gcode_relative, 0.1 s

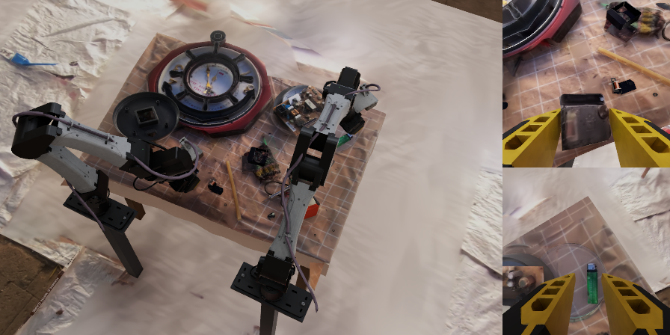R 580 -279 79, 43 -20 -88, -50 -87 -4, 34. L 195 92 69, 59 -13 -80, -32 -94 -9, 58. Camera -401 -417 1281, 48 24 -84, 45 -90 0

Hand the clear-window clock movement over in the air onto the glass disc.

T1 G91 G1 X-1.9 Y5.4 Z1.0 A2.3 B0.1 C-0.1 S34.9
T2 G91 G1 X12.6 Y-15.2 Z7.8 A-6.1 B0.2 C1.9 S17.8
